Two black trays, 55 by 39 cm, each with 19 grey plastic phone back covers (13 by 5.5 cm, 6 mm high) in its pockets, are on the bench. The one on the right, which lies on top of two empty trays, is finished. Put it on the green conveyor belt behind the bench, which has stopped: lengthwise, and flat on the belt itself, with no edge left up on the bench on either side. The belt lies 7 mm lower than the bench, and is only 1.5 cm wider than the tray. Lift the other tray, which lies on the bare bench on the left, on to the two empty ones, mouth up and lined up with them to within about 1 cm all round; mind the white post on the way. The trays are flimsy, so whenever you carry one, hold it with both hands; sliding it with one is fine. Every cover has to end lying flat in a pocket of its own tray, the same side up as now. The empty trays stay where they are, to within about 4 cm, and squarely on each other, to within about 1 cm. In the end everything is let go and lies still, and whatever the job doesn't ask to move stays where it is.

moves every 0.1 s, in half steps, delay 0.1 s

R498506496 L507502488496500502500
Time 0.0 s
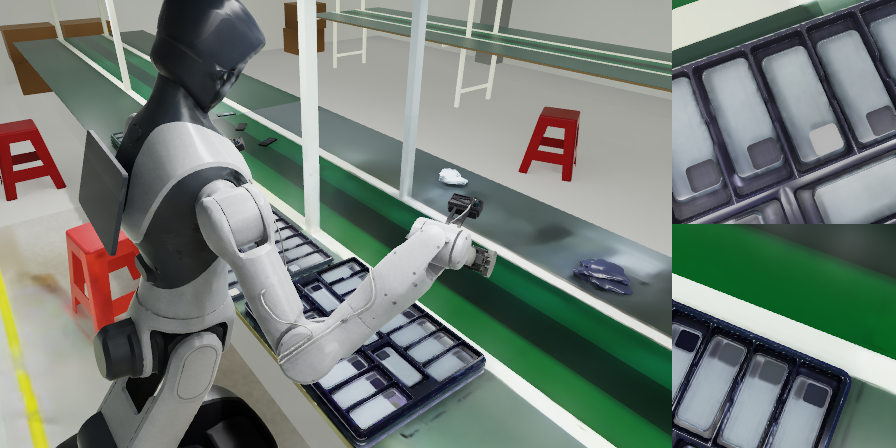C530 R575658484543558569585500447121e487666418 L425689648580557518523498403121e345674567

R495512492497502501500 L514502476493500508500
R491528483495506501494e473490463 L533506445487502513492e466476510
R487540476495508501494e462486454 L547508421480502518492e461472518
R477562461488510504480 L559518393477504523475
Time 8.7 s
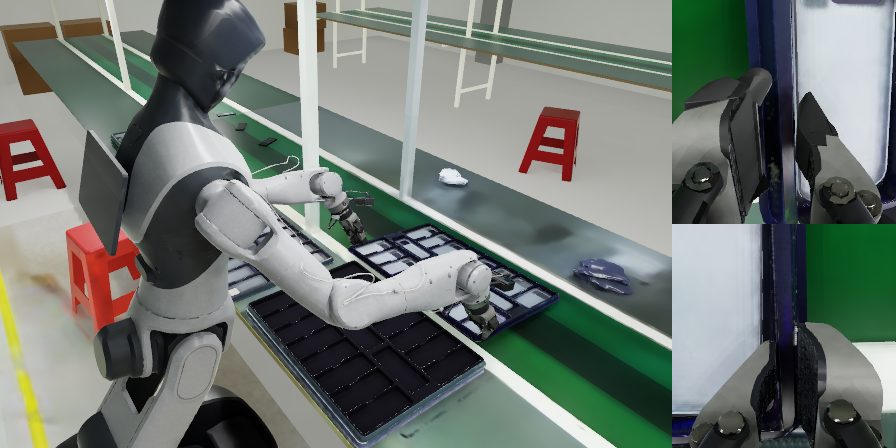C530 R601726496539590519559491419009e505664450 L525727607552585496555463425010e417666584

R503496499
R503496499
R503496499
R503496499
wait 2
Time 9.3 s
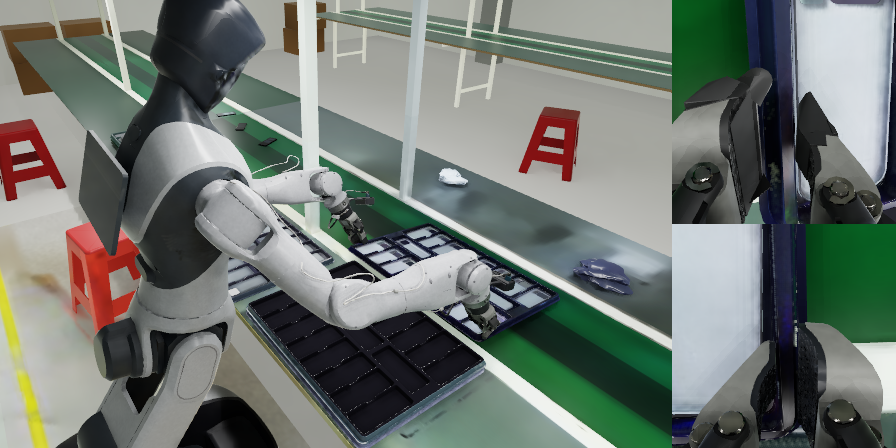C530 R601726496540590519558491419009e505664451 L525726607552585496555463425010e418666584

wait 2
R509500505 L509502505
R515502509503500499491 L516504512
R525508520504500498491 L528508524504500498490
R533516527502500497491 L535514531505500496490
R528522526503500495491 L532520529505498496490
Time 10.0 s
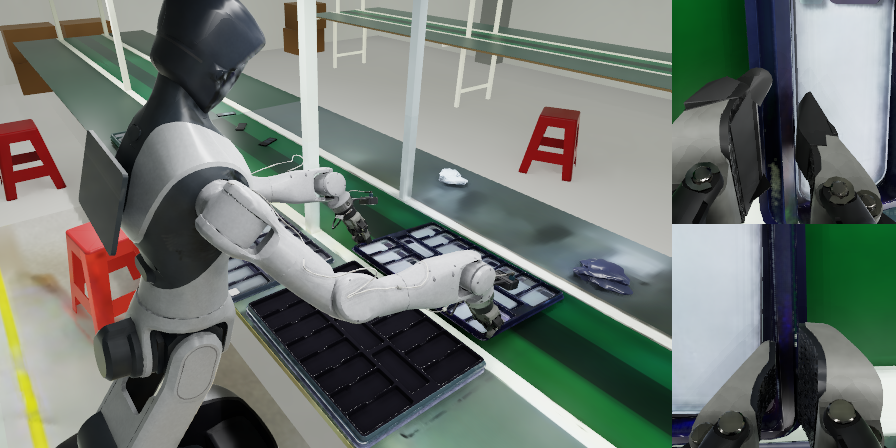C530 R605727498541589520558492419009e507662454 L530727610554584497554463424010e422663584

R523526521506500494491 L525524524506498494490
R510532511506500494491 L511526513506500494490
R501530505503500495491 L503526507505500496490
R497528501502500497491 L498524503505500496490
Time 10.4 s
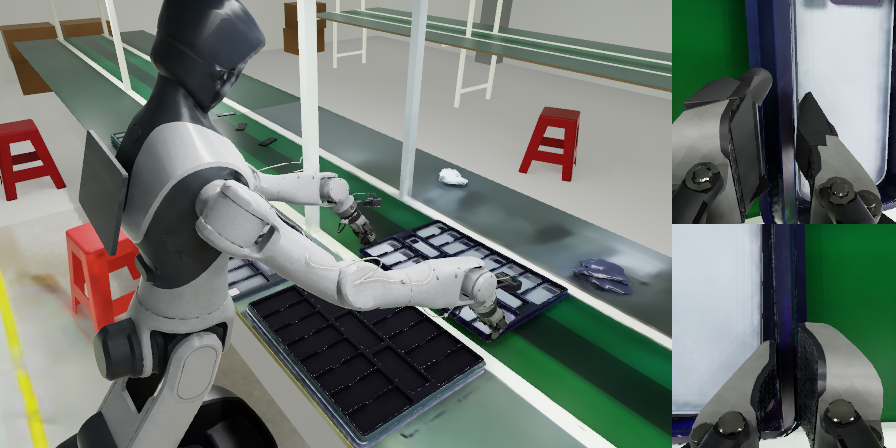C530 R610732502546585524558492419009e509659460 L535732613558581501553463424010e427658584

R496524500502500497491 L496522502504500498490
R496518500 L496518500502500497490
R496516500501500498491 L496514500
R496510500 L497510501
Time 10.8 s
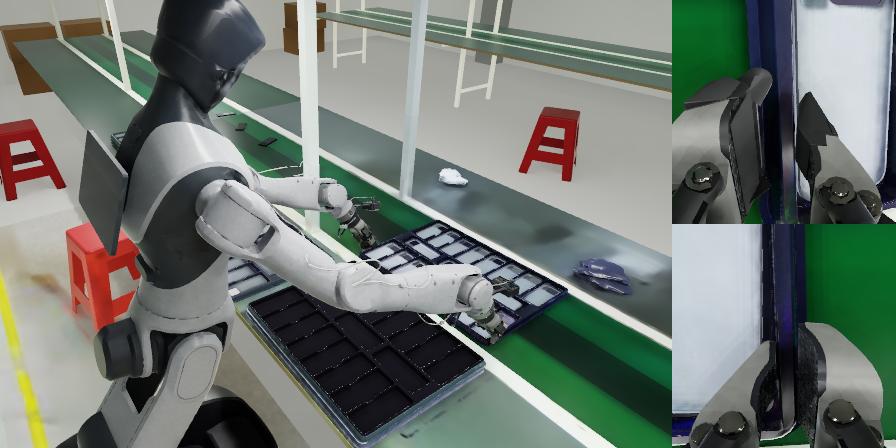C530 R610735502548584525557491418009e508660459 L535735614560580502552463423010e427659583

R496506500 L497506501
R497504501 L497504501
R498504499 L497504501
R498504499 L497504501
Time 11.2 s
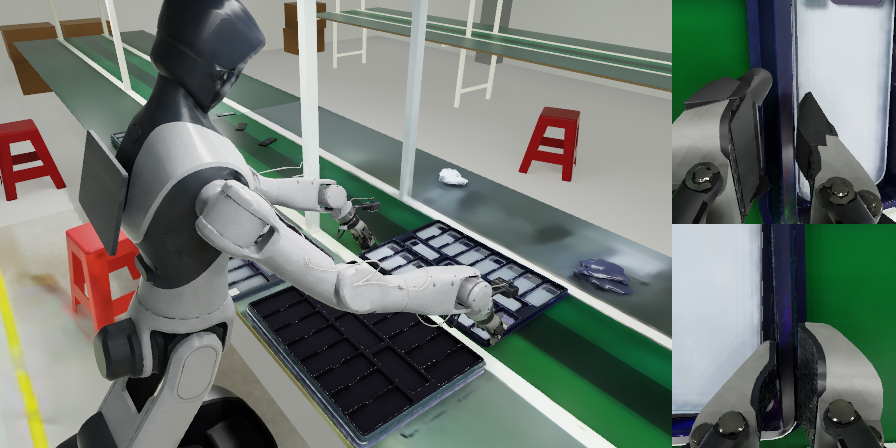C530 R610736502549583525557491418009e508661459 L535735614561579502552463423010e427659583

R497504501 L497504501
R497504501 L497502501
R498502499 L497502501
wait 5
R499500497500500500514 L496500502502500501514
R502498497500500500507 L496498502502500501506
R502490497 L498490503
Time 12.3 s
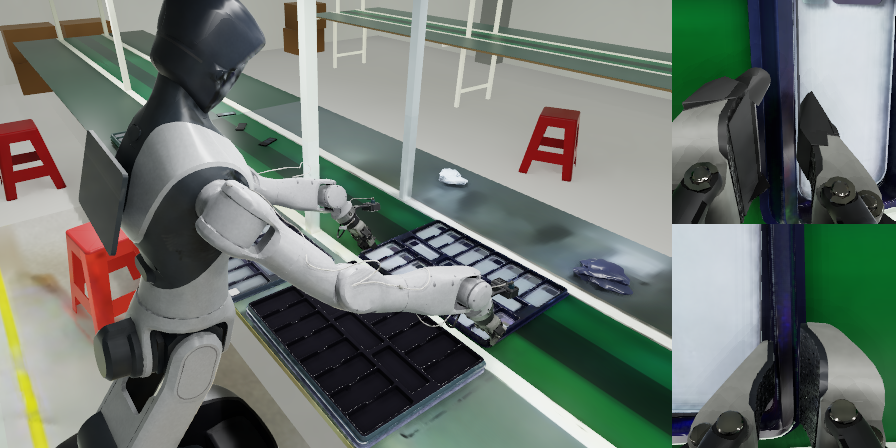C530 R609736501549584525557491418014e508661459 L534736614560580503552463423015e427659583

R501482503 L503478499
R500464504 L505458496
R498454503 L506442490
R490430501510500503529 L505424468512500500530
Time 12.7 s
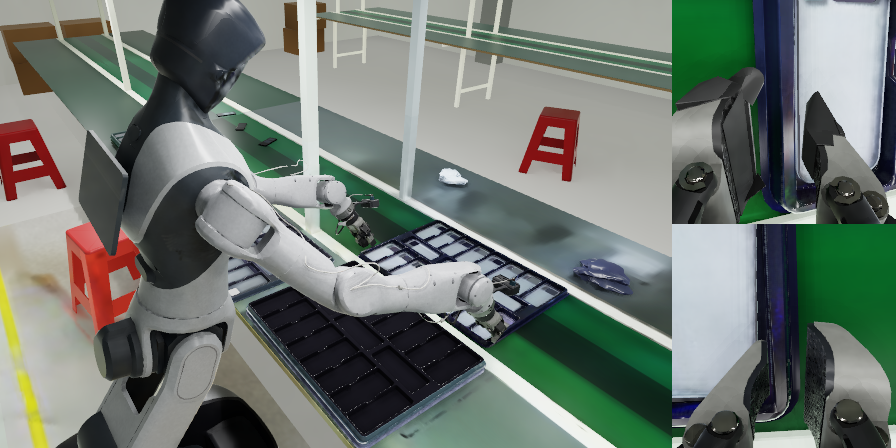C530 R609731501548584524557491418016e507662456 L533731614559581503553464423016e424662584

R478410498516500508529 L502414445519498504530
R474396493520498510540 L506402417520502505540
R469396493522498511539 L503396413522502506540
R475410494519500507540 L507408422519502504540
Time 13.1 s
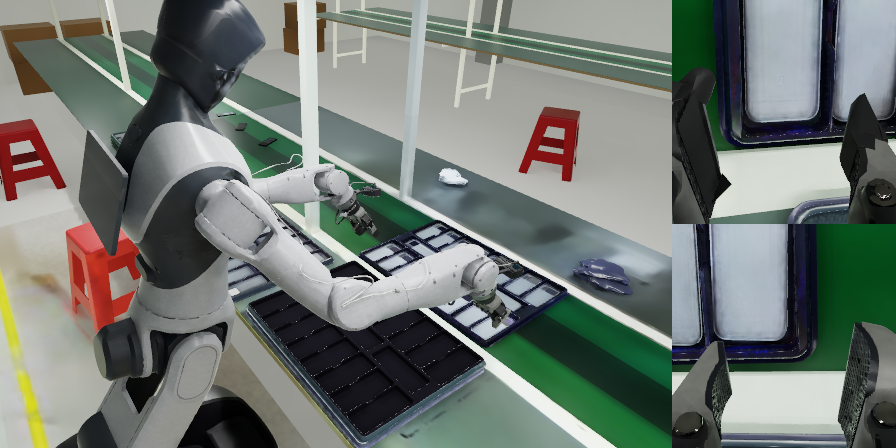C530 R603714500541585534557506418061e505663449 L531714605553583515557478421060e420666582

R480428495513500506532 L507424434515502502533
R485454498509500505526 L507444457512502500527
R493468500506500501515 L510460468507504500516
R495484501504500500506 L508478484504502500507
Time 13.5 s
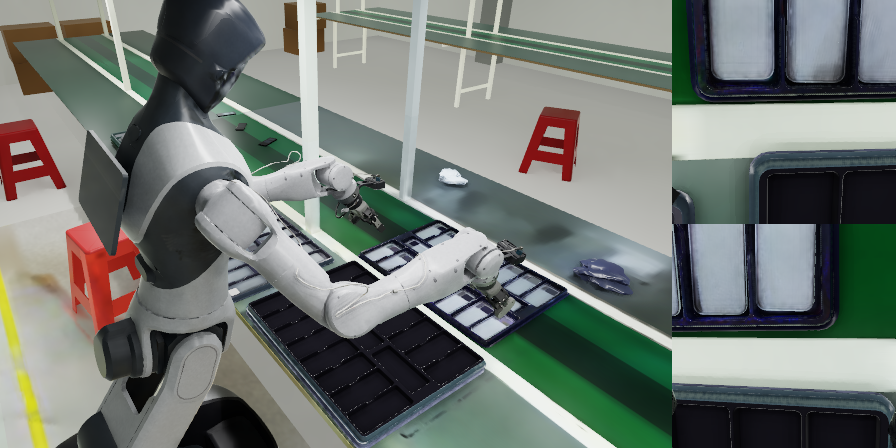C530 R600701499537583541556515419106e505663444 L531703594550583523558488420105e421665581

R499494502e500496488 L509484489e506500490
Re501496491 L507490492e502504489
L504494493
L504494493
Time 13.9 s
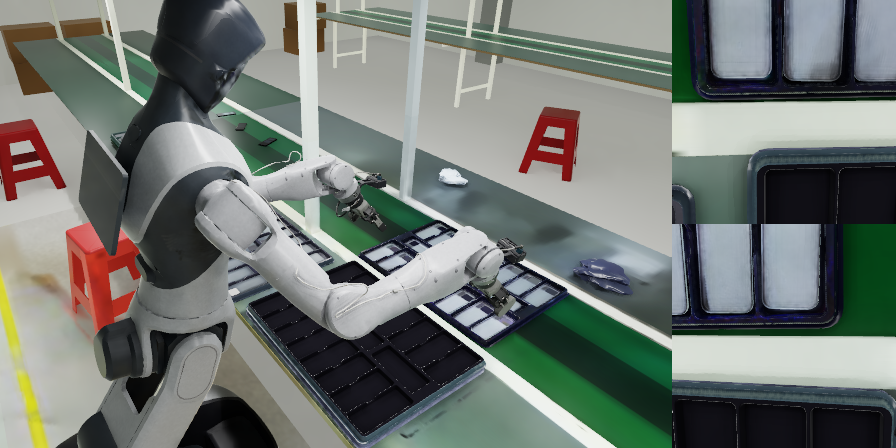C530 R599700499537583542556517419109e505663443 L531701593550583525558489419109e422665580

L504492493
L503494495
L502496497
hold
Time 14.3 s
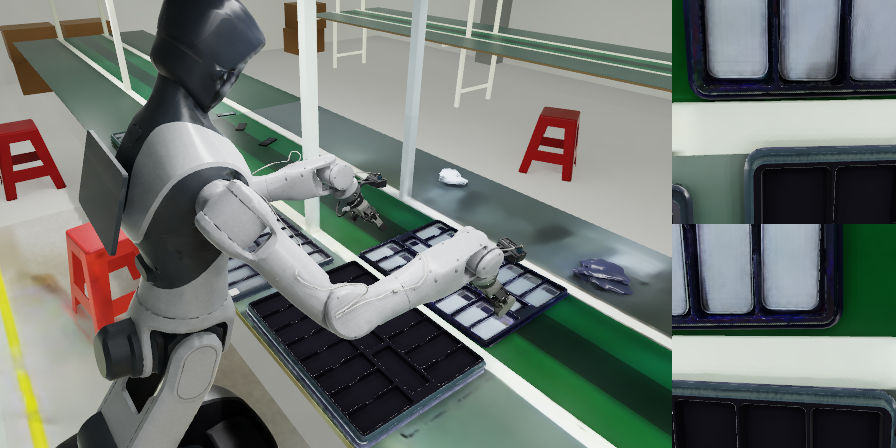C530 R599700499537583543556517419109e505663443 L532701593551583524558489419109e422665580

hold
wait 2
R490500505 L487502506
R479502511 L473502510
R458510524 L442510523
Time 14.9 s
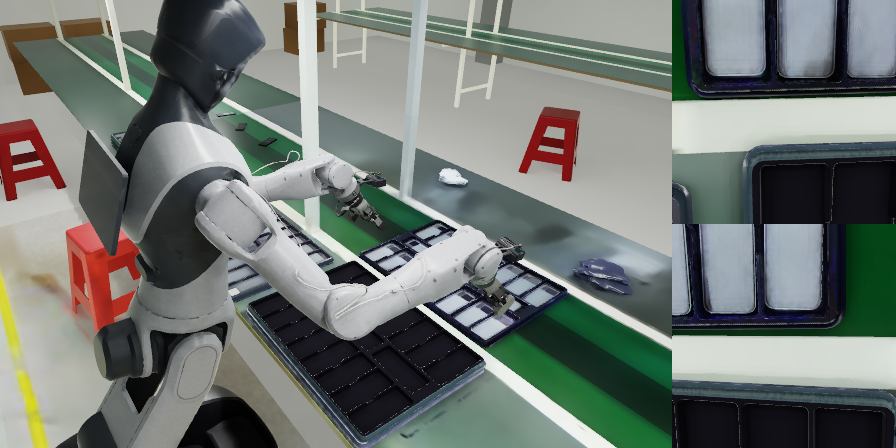C530 R598700500537582543556516419109e504664442 L531700593551583524557488419109e420666581

R441514532501500498500 L418512532
R417518546501500498493e459530468 L392516544503498499493
R402520551501500498493e455530466 L378514548503498499493
R393522554498496499485 L370518550499500502486
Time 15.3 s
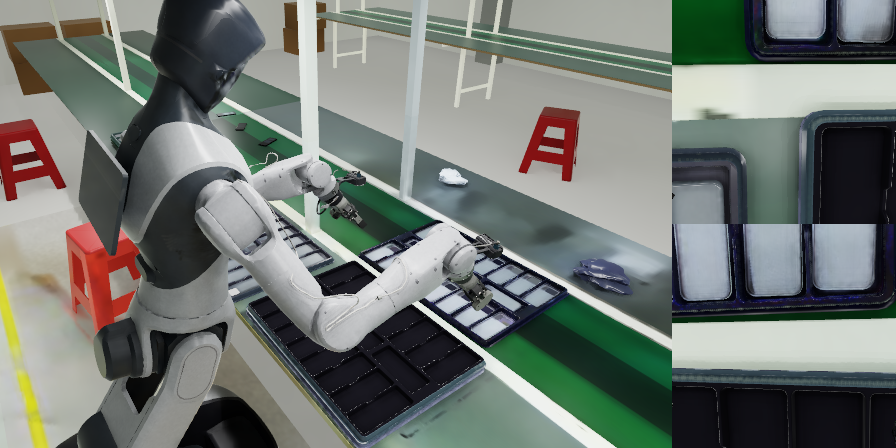C530 R585702508539581543555517418105e497669439 L513701599552582525557489419106e405671586

R393522557500498500489 L370516553499500502490
R390518562502496501482 L372516558499498502483
R387518563501496503487e468518490 L373516559499498502487
R390518562501496503480e476512493 L373516564498498503480
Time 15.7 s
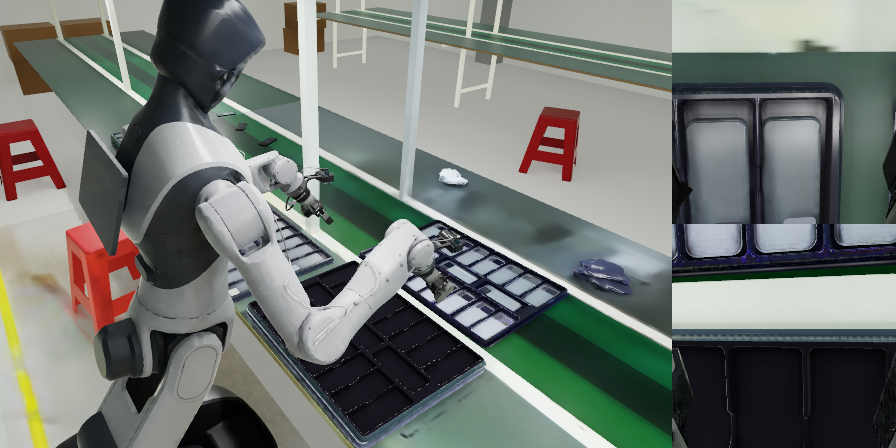C530 R564705519539581544556517419085e489675437 L488704610551582524557488419088e379673591

R392516559499494502486 L373516564498500503487
R391516561500494504481 L375514567498500503481e378458508
R389516564501494505488 L374516569497498505487e387450502
R391514565500494507484 L375516572497498505483
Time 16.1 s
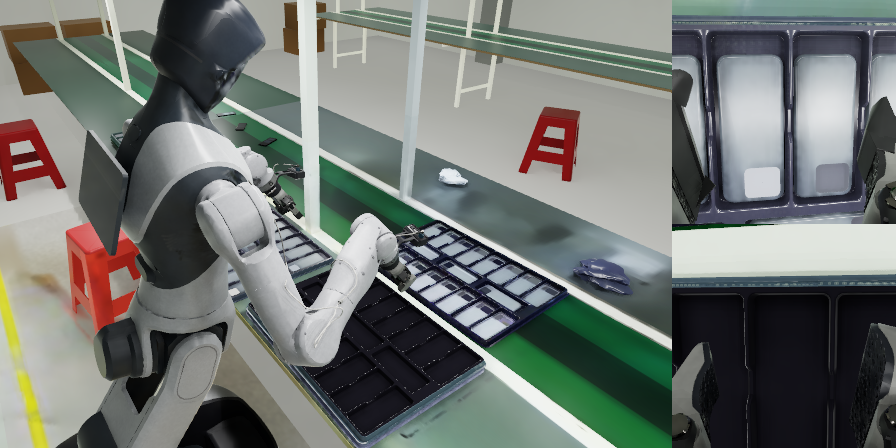C530 R543708531537582544557518420062e484678438 L463706622551584521556487418065e356668592

R390514567500494507490e494510525 L375518572494498506489
R393514566500494507490e494510529 L377520576494498506487
R394514564499492506494 L377520580494498506492
R393514566500492507500 L380522579494498506494
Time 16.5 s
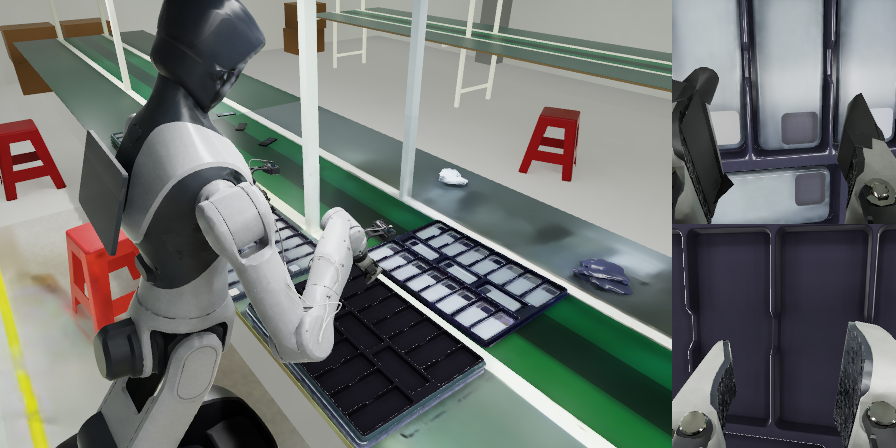C530 R522712544532584545559520421047e481681443 L440709636549585517555485418048e339659589

R392514568500494507500 L381522582494496506500
R394516564499494509500 L383522582491496507500
R393518566498494511500 L385522583491498507500
R395522565498496511500e435520569 L386524585492498505500
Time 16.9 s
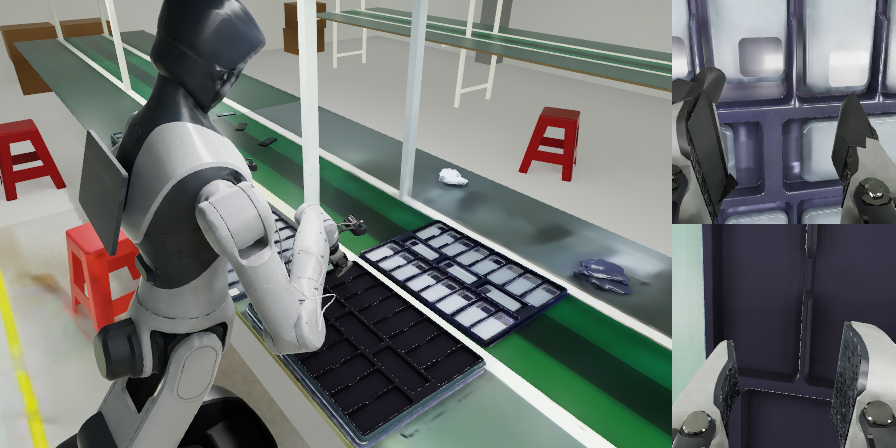C530 R501715556526586545560523423045e476684453 L417713652546588512555482418044e332653588

R394522567498494511500e418520570 L386526585491498507500
R394526560498496515500 L394528583491498507500
R404524554497496512500 L404524582492498505500
R425520543498498508500e429502544 L420522566492498505500
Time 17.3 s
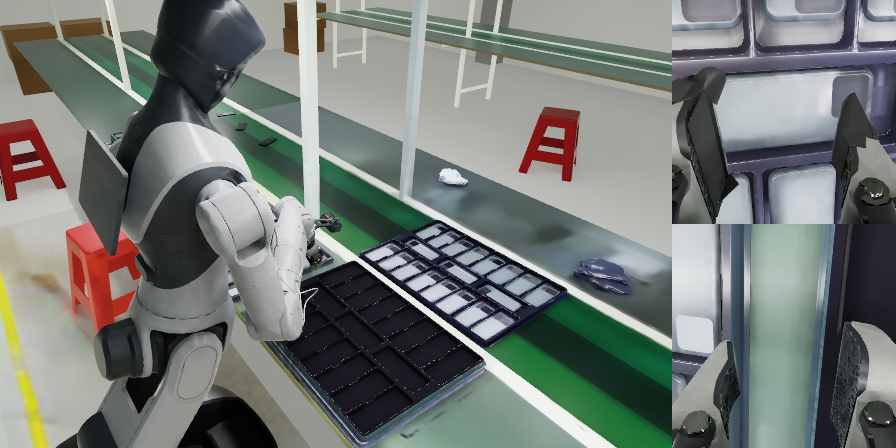C530 R481719569518588545561526425045e463687466 L395719668543590506555479419044e333649594

R439518536499498506500e423500538 L435518557495498504500
R452514525499500509500 L458512538
R470510515 L473508526497498501500
R490506505e470498510 L487504513
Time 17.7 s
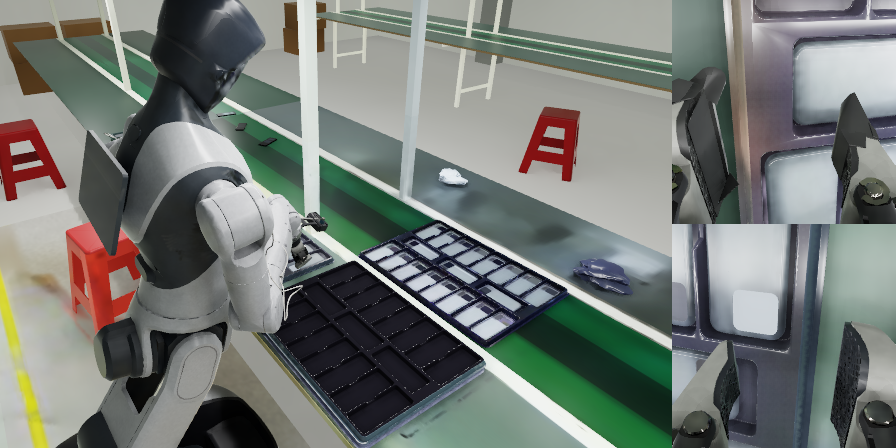C530 R471722575515589544561527425045e453687472 L383723677541591503555477420044e337646601

R495504501e474498505 L498498508
R494504499 L501498503
hold
hold
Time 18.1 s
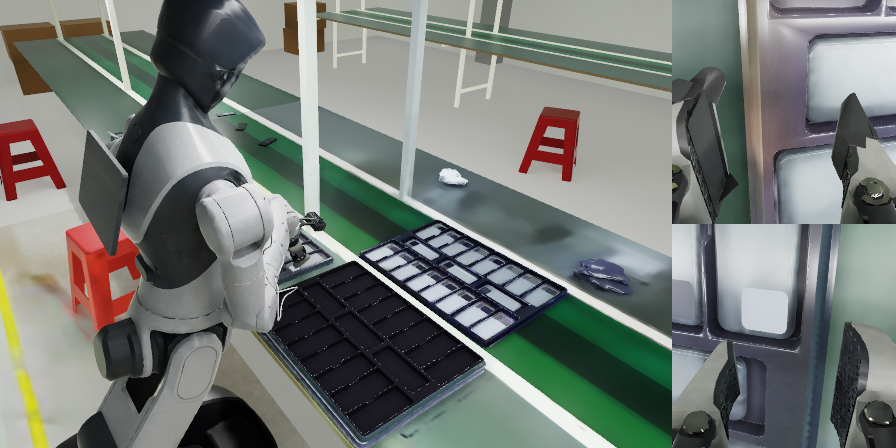C530 R470722576514589544560527425045e450686473 L382723678541591502556477420044e338646602

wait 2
R503510499499498502493 L486506492502500501493
R503518502498498503493 L474514482502500501493
R505524503499500506490 L452526467501500503489
R507526504500498507493e483498509 L440530459501500503492
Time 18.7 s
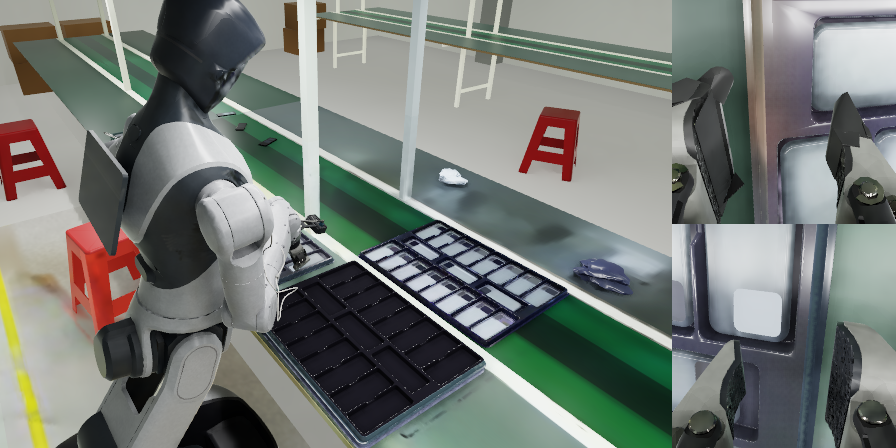C530 R470725576512589543561528425038e449686473 L378724677541591504556478420038e336646600

R507530504499498506490e483498506 L444532464501500503489
R501536503499500506493 L456534471502500501492
R500530500500500504495 L477530484500500500494
R499524497 L490526494e500494504
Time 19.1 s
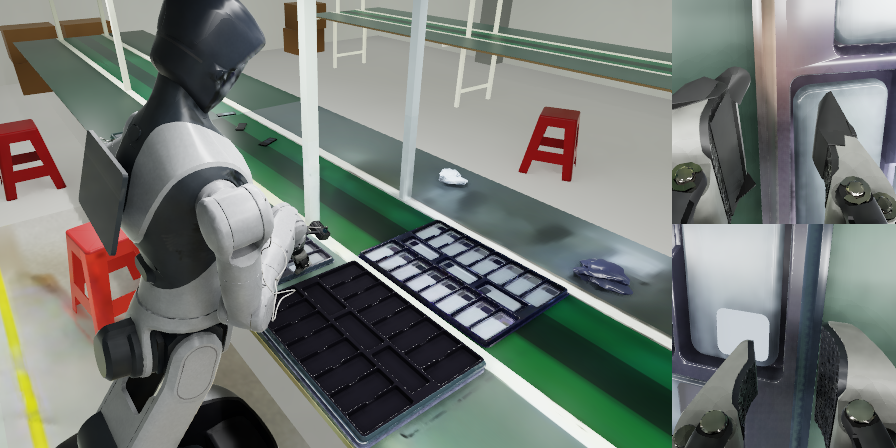C530 R471731577509590543560530426027e447686474 L369730671540591505555480419026e332647594

R499516497500500500492 L499518502500500500491e501490510
R499512497500500500492 L495512501501500503492
R498510499500500500495 L496510500499500502494
R498508499 L500508500
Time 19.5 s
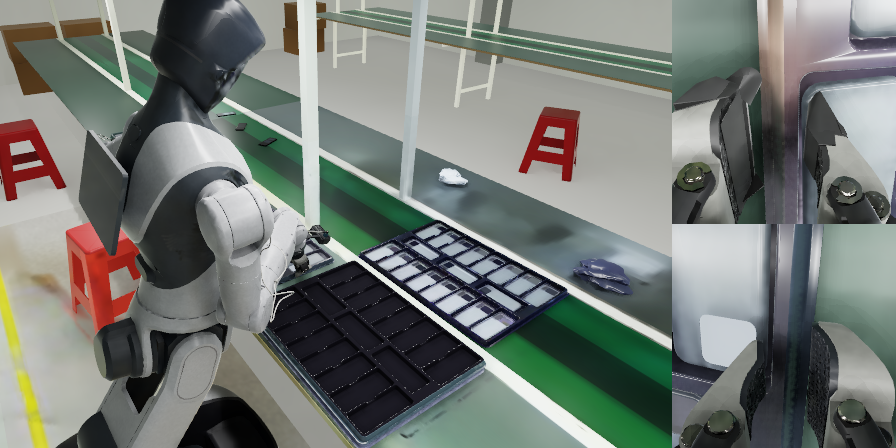C530 R472734576509590543560530426019e447686473 L368734670540592504555480419018e332646595

R498508499 L500506500
R497506501 L500506500e497488505
R498506499 L498506499e496486507
R498506499 L493506496
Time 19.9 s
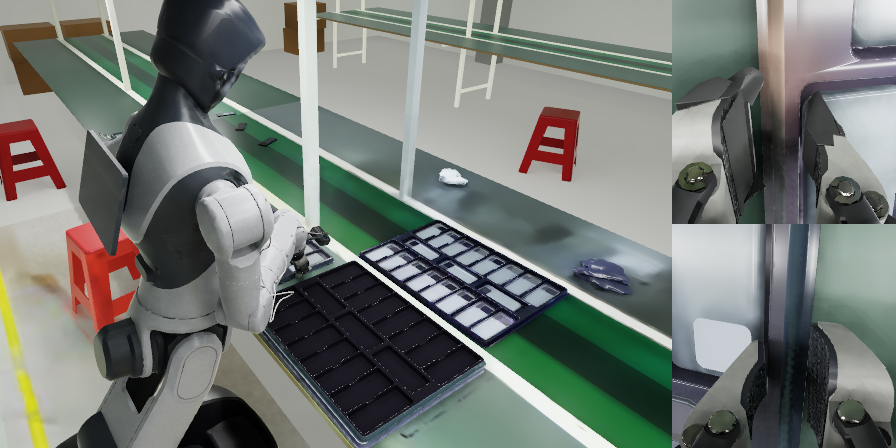C530 R471735576509590543560530426019e446686473 L369735671541591504555479419017e333646596

R497506501499500502481 L496506495499500502483
R496504502499500502481 L500504496500500500483
R501504498498500499489 L496504500502498501491
R501504498498500499489 L496504500501498503491
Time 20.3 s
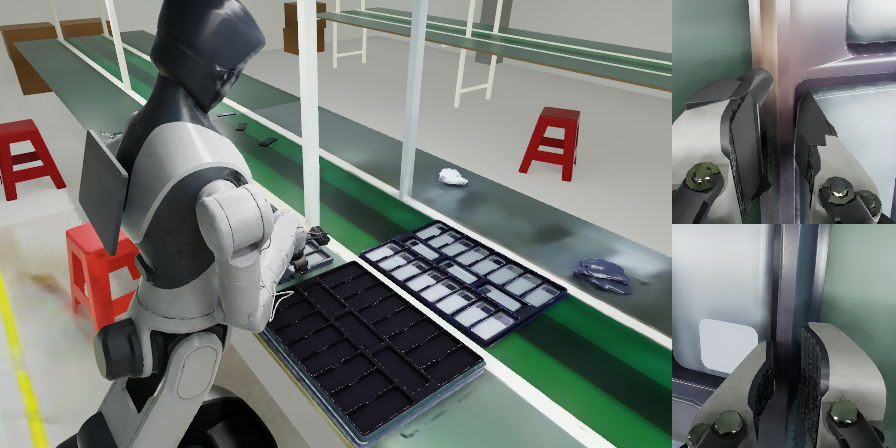C530 R471735577508590544560530426012e446686474 L369735670541591504554479419010e332645597

R501504498498500499489 L496504500501498503491
R501504498 L496504500
R501504498 L496504500
R501504498 L496504500
